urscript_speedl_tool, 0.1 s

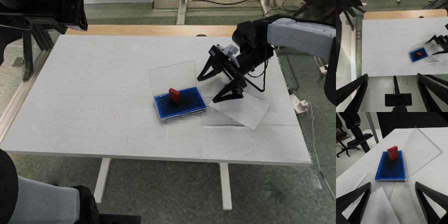R 106 510 466, -82 44 -36, -34 11 93, 98. L -204 232 370, 4 87 49, 100 0 -8, 98. Camera 546, -2 80 60, 100 3 0

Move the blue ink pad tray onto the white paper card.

speedl(in_tool([-0.058, -0.024, 0.026, 0.06, 0.02, 0.00]), a=5) # right
rq_move(0) # right
speedl(in_tool([0.000, 0.000, 0.000, 0.00, 0.00, 0.00]), a=5) # left
rq_move(0) # left
